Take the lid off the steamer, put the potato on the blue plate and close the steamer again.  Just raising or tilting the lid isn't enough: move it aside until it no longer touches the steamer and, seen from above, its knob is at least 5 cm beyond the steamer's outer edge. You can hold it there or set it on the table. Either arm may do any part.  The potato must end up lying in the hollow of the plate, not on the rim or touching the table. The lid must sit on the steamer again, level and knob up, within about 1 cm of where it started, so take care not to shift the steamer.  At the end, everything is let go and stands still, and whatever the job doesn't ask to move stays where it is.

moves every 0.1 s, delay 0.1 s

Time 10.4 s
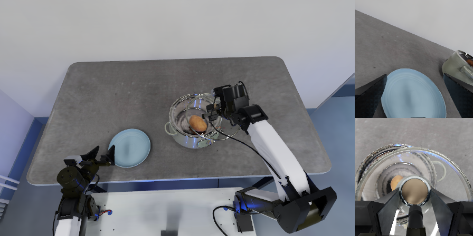C559 R544660360487578562598501518045 L423683333529522593588455484088

R572500492503527499490
R571499493504527500490
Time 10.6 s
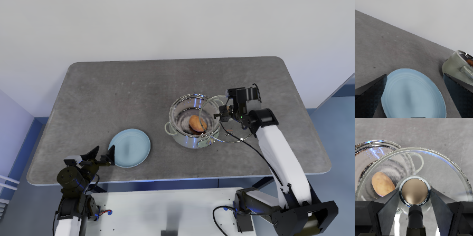C559 R557662358499579562600501500045 L423683333529522593588455484088

R571498493505526500490
R567504494505525499490
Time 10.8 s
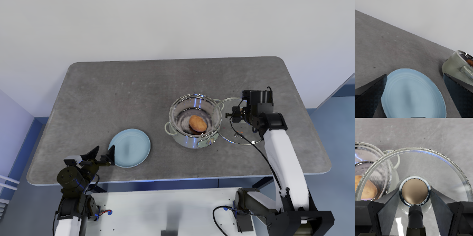C559 R571664356510579561598500483045 L423683333529522593588455484088

R564510496505525499490
R547528500506515499490
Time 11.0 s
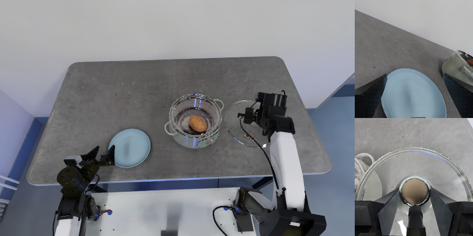C559 R580666355518579559596500471045 L423683333529522593588455484088

R532544503506506499490
R515555506506500498490
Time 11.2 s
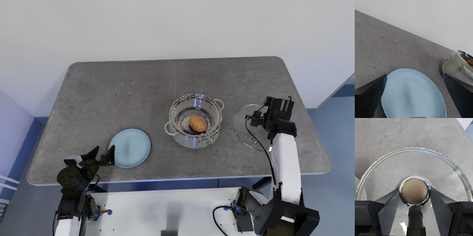C559 R587677353522580556593500463045 L423683333529522593588455484088

R505556511507498498490
R503547513508499497490
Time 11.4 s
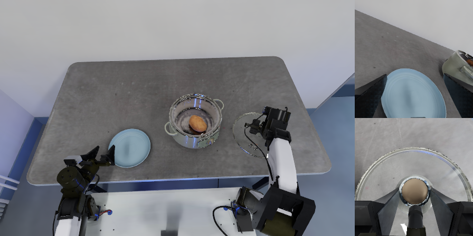C559 R587691352521581555593501464045 L423683333529522593588455484088

R504539514509499497490
R505522514509500496490
